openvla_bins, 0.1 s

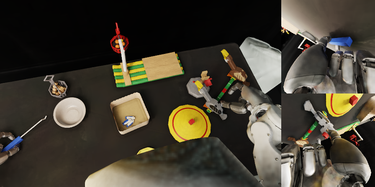R 332 19 746, -29 11 95, -68 68 -28, 41, tips -58 -64 202, -54 -115 202, -28 -75 100, -8 -78 94, 10 -86 82. L -490 191 764, 39 -1 92, -72 -63 29, 27, tips -47 78 195, -45 113 195, -26 77 97, -6 80 93, 13 86 84. Camera 788, 0 -42 -91

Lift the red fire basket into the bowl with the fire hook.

128 128 128 128 128 128 119 128 128 128 128 128 128 128 128 128 128 128 128 128 128 128 128 128 128 128 128 128 73 128 128 128 128 128 128 128 128 128 128 128 128 128 128 128
